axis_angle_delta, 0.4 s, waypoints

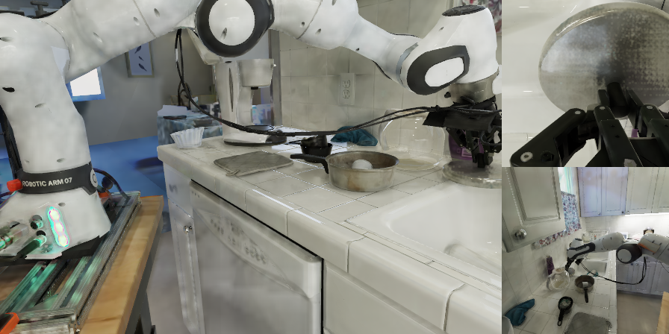R 895 35 50, 40 18 -90, -40 92 0, 23. Camera 277 -643 274, 11 95 -28, 99 -13 -5

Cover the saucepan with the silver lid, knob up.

position: -2.3 -2.6 4.4; rotation: 0.00 0.02 1.00 1.5; gripper: 0.0
